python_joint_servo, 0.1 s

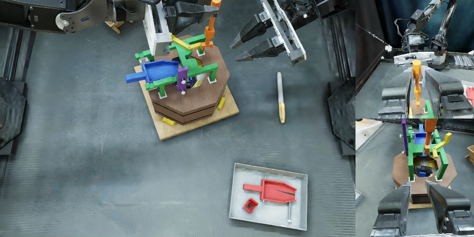R joints -45 -16 52 85 55 -118, 86 -126 178, -30 86 -42, 95 32 -1, 23. L joints 7 -4 24 -24 -13 22, 83 -55 317, 19 -97 -14, -98 -20 2, 13. Camera -247 -8 722, 33 1 -94, 0 -100 0
right.servo_j([-0.787, -0.272, 0.911, 1.476, 0.952, -2.068])
right.gripper.move(0.023)
left.servo_j([0.124, -0.071, 0.410, -0.421, -0.220, 0.387])
left.gripper.move(0.013)

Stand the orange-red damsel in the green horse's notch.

right.gripper.move(0.024)
left.servo_j([0.119, -0.041, 0.464, -0.377, -0.300, 0.338])
left.gripper.move(0.000)
